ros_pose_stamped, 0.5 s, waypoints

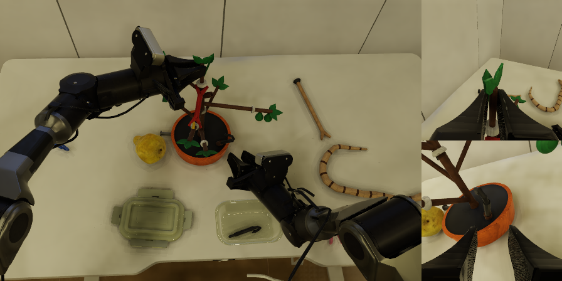R 409 -82 69, 81 50 -31, 38 -84 -38, 32. L 487 13 283, 44 -88 -17, -89 -45 2, 9. Camera -2 0 855, 50 -2 -86, 1 -100 3
right_pose: {position: {x: 0.4093, y: -0.0821, z: 0.0685}, orientation: {x: -0.808, y: -0.057, z: -0.520, w: 0.273}}
right_gripper: {position: 0.0321}
left_pose: {position: {x: 0.4866, y: 0.0134, z: 0.2830}, orientation: {x: 0.654, y: -0.396, z: 0.546, w: 0.342}}
left_gripper: {position: 0.0094}

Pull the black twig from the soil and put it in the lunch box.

right_pose: {position: {x: 0.4129, y: -0.0790, z: 0.0782}, orientation: {x: -0.792, y: -0.071, z: -0.539, w: 0.277}}
right_gripper: {position: 0.0340}
left_pose: {position: {x: 0.4864, y: 0.0134, z: 0.2831}, orientation: {x: 0.655, y: -0.396, z: 0.545, w: 0.343}}
left_gripper: {position: 0.0026}
